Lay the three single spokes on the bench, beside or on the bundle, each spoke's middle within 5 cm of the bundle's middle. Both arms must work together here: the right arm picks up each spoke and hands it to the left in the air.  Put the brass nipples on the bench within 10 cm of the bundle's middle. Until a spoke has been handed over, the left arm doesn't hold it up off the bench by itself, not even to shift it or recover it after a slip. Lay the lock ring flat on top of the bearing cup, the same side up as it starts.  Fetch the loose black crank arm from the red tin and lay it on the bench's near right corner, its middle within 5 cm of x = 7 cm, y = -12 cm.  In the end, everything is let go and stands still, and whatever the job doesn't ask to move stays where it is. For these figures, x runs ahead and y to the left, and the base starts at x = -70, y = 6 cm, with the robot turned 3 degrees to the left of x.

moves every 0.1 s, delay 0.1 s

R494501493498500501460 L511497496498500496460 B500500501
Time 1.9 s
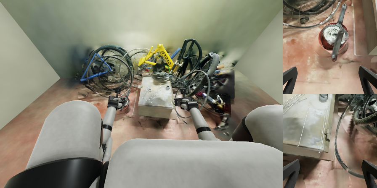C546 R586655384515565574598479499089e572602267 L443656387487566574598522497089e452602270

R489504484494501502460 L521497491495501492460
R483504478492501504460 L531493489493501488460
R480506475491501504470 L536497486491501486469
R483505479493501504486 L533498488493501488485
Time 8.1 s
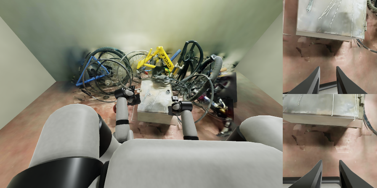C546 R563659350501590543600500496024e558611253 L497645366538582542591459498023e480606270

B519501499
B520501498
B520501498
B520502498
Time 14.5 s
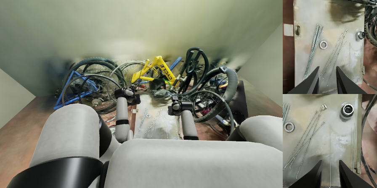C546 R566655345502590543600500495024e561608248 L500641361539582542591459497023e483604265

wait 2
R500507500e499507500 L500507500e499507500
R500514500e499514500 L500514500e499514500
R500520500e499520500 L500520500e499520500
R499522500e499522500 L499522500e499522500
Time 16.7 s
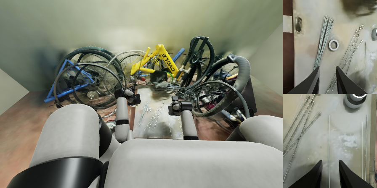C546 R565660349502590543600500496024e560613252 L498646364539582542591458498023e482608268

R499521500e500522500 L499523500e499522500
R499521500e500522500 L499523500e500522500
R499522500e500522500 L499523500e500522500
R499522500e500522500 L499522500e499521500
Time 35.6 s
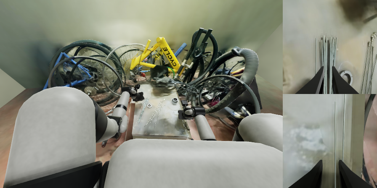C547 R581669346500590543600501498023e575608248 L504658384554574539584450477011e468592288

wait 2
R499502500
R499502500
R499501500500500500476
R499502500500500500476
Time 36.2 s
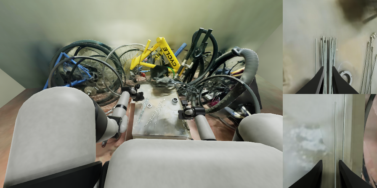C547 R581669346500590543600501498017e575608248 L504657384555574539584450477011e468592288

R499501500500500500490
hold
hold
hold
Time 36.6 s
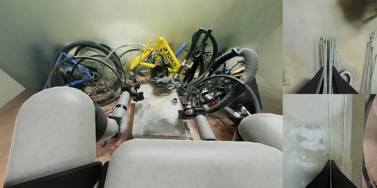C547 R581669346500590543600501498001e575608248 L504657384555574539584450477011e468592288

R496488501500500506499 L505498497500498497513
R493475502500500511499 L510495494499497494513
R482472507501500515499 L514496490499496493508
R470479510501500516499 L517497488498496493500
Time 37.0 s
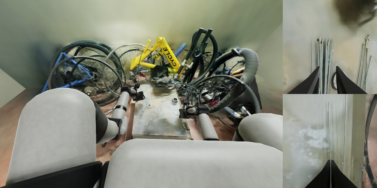C547 R580664346492590542599510498001e575608249 L506655384557571541582447479023e469594286

R469487508500501514499 L517497491498496493500
R468489510501501514499 L514496493499496494500
R465490512501500514499 L514495493499496494500
R461491512501500515499 L515496491499496493500
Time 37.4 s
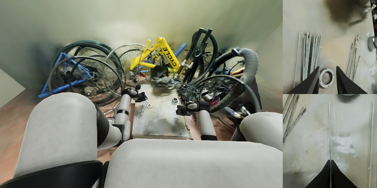C547 R569658350476587544596528497001e571608252 L511653380561567542578439485023e472598281

R461493511500500515499 L515496491499496493500
R459493510499500516499e487500511 L515495491499496493500
R460492511500500515499e488499511 L515495492499496493500
R462492512500501514499 L515495492499496493500
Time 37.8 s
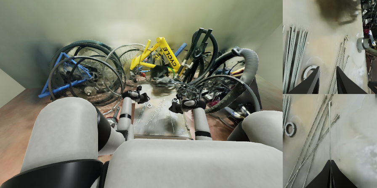C547 R553655355458579544587548497001e564608257 L517650376565561545572431490023e477602276

R461492512501501515499 L514495492498496493500
R463491511501500514499 L513496492498497493500
R475493508501500509499 L509497495499498496500
R478494507501500508499 L507498496500498497500
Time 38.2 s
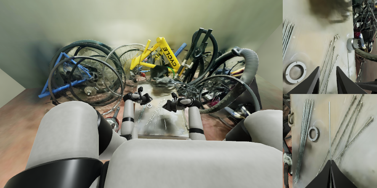C547 R542653358447572545580560496001e560608260 L521648374568557546567426493023e481604273

R479495507501500508499e498498505 L507497497500497497500
R479495507500500508499e500498505 L508498497499498496500
R485496506500500505499 L507498497499498497500
R490497505501500504499 L505498498
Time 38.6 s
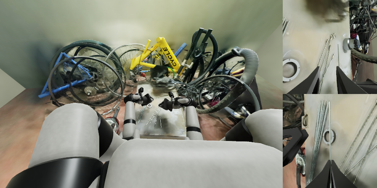C547 R534651360440566545573568497001e558608262 L523647372569554548564423495023e484604271

R489498503500500504499 L504499498500499498500
R488497503500500505499 L505499498
R488496504501500505499 L505499498500499498500
R489496504501500504499 L505498499
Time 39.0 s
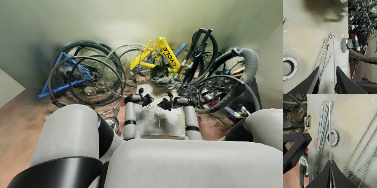C547 R532651361438564545571571497001e557607263 L524647372569553549562422497023e485605269

R488497504500500504499 L504499499500498498500
R491497503500500503499e503499502 L503499500
R494497502e505499501 L502500500
hold
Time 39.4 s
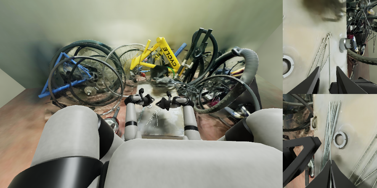C547 R529649362435561545567574497001e557607264 L525647371570552549561421498023e486605268

hold
hold
hold
hold
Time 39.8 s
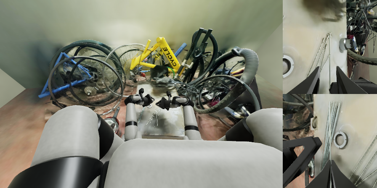C547 R529649362435561545568574497001e558607263 L525646371570552549561421498023e486605268

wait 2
L504503503
L508505506
L511507506
L510506508
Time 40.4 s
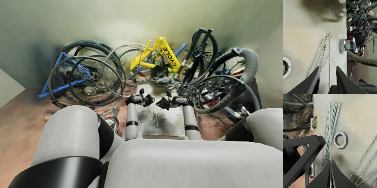C547 R529649362435561545568574497001e558607264 L526648372570552550560420499023e487605269

L510505509
L511506508
L507503505501501500476
L503501502501501500476
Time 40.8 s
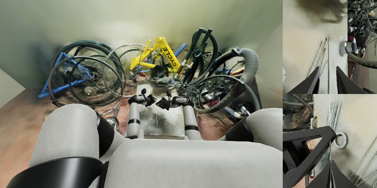C547 R529649362435561545568574497001e558607264 L530650374569552550560420499017e488603272

L500500501500501501490
hold
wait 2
R500501500500500500523
R501501500500500500523
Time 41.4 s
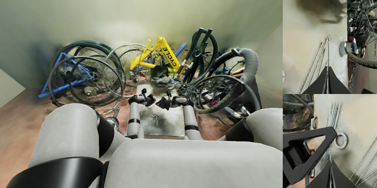C547 R528649363435561546568574497007e558607264 L530650375569552550561421498001e488603272

R500501500500500500517
L501503499
L501503499
hold
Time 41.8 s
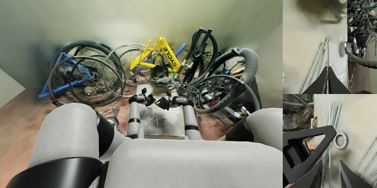C547 R529649363435561546568574497024e558607264 L530650375569552550561421498001e488603273

hold
R508503498500500497500 L494502503501501504499
R516504497500500494500 L488504505502503509499
R527505495500500489500 L481504510503505515499
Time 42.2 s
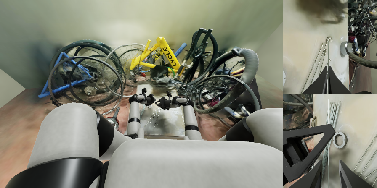C547 R530650362436562545569573497024e559607263 L530650376568554549563423497001e487602274

R532506493500500486500 L475507511502505518499
R536508491499500485500 L472507512502505520499
R537509491499500486500 L472507512502505520499
R537507492499500486500 L473508512502506520499
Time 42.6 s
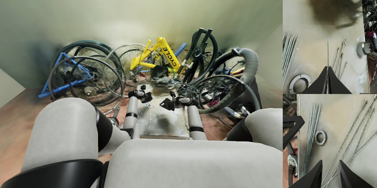C547 R541652360448572545580560497024e563607261 L522651380558567547579440489001e482600279

R536507491499500485500 L472508512503505520499
R536507491499500485500 L472506513503505520499
R536507491499500485500 L472507513504505520499
R536507491499500485500 L474508513504505519499
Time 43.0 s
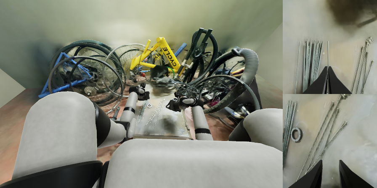C547 R556654357465582545591541496024e569607258 L511655385540580545592466479001e477594286

R535506491500500486500 L477510511504504519499
R535506492500501486500 L482519509502502512499
R536507492500501485500 L487526507501501504499
R535505493500500485500 L493521503
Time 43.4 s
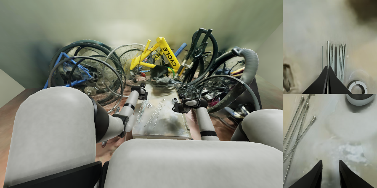C547 R568657353479587544596526495024e574606256 L505661388527584546595483474001e475591290

R535505493500500486500e507500493 L498510503
R532505494500500487500e504501493 L504502505
R526504494499500490500 L502500505
R522502495500500491500 L500502502
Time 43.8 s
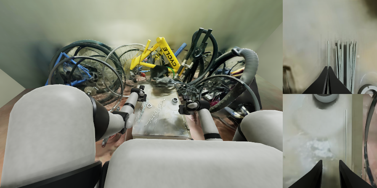C547 R580659350496590543600507495024e577606253 L504666388527585546595484474001e475588292

R512501498500500495500 L500501501501500499514
R504500499 L500500502501500499510
R502499500 L500500502501500499507
R502499500 L500500502
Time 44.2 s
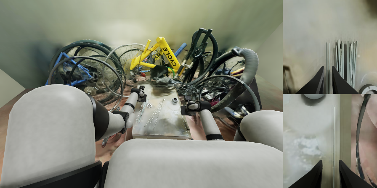C547 R584660349500590543600502495024e579605252 L504666388527585545595483474011e475588292

R502499500 L500499502
R502499500 L500499502
L500494501499499494500
L500489501498499489500
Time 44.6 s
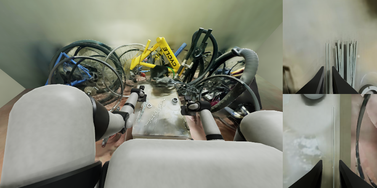C547 R584660349500590543600502495024e579605252 L504666388529584545595482474011e475588292

L499487501498499488500
Re493504499 L496496499499500494500
Re493504499 L498496499499500495500
R496502500 L500494500498500493500
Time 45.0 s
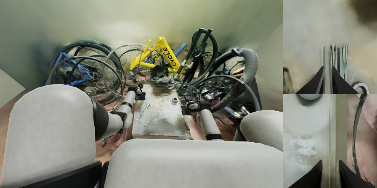C547 R586659350503590543600500495024e578606252 L505662389538582544592471474011e473589292

R498502499 L499492500498499492500
R498502499 L497492501499499493500
R498502499 L498493500499500493500
R498501500 L498496499499500495500
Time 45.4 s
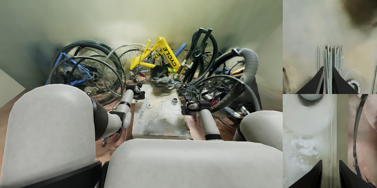C547 R585659350502590543600500495024e578606252 L505659389545579542589462475011e472588292

R498501500 L497497501
L499498502
R499501500
R499501500
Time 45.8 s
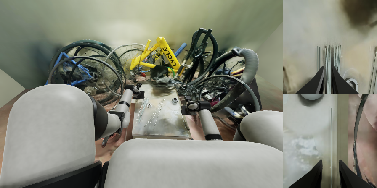C547 R585659350502590543600500495024e578606252 L505658389547578541588460476011e471588292

hold
hold
hold
hold
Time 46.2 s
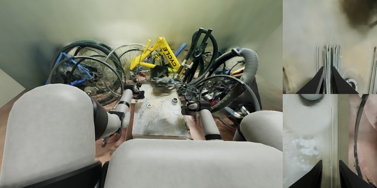C547 R585659350501590543600501495024e577606252 L505658389548578541588459476011e471588292

hold
R499504498
R499506496
R499508495
R499507497
R499506498
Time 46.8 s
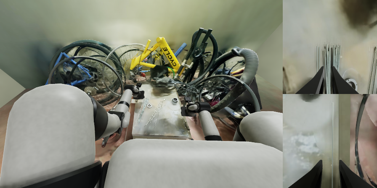C547 R585661348501591542600501495024e577606251 L505658389548578541588459476011e471588292

R499506498
R500508497
R501507498
R500508498
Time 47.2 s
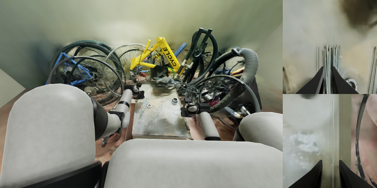C547 R584663347501590543600502494024e577607250 L505658389548578541588459476011e471588292

R499509497
R499509497e495503496
R500509498e495503497
R499509500
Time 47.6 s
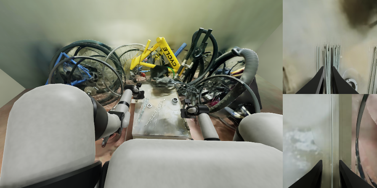C547 R584666346501591542600501495024e576607249 L505658389548578541588459476011e471588292

R500507500
R499505500
R499504501
R499505501
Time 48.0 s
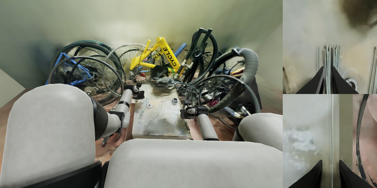C547 R585667346501591542600501494024e575607249 L505658389548578541588459476011e471588292

R499505501
R499504501
R499504501
R499504501
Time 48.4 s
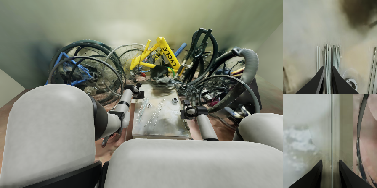C547 R585668346501591542600501494024e575607249 L505658389548578541588459476011e471588292

R498505501
R499504501
R499504501
R500500500
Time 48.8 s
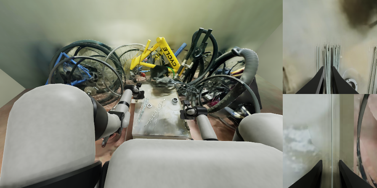C547 R585669346501591542600501494024e575607249 L505658389548578541588459476011e471588292

L500500500
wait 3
R500502500
R500502500500500500476
R500502500500500500476
R500501500500500500490
hold
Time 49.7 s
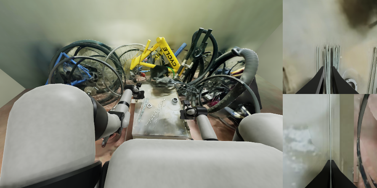C547 R585669346501591542600501494001e575607249 L505657389548578541588459476011e471588292

hold
hold
R499486500500500505499 L506498496499498497513
R498471501500500511499 L511496492499497494513
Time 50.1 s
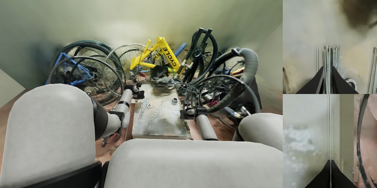C547 R584668346500591542600503494001e575607249 L505657389548577541587458476013e471589292

R500475502501500508499 L509499492499498495508
R491478507501500509499 L512502488498497494500
R476478507500499515499 L516497487498496492500
R479480507501500513499 L516496489499497492500
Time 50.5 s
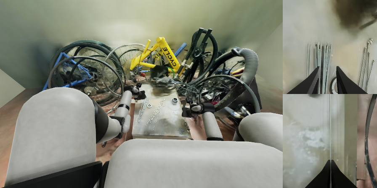C547 R582660346487590542598517495001e576607249 L508654386553573543585451480023e472593288

R475485512502500511499 L515499489498497493500
R467493511501500512499 L513499490498496493500
R461495512500500514499 L516496489498496492500
R473497508500500510499e495500508 L512498492499498495500
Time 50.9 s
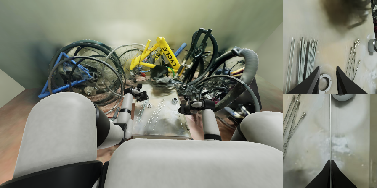C547 R570655350471585544594535494001e572608253 L515652382559567544579440485023e475598282

R472496508500499510499e496499507 L511499492499497495500
R473497510500500510499 L513497491499497494500
R464497512501500513499 L517496488498497492500
R471495509501500510499 L511500492498497495500
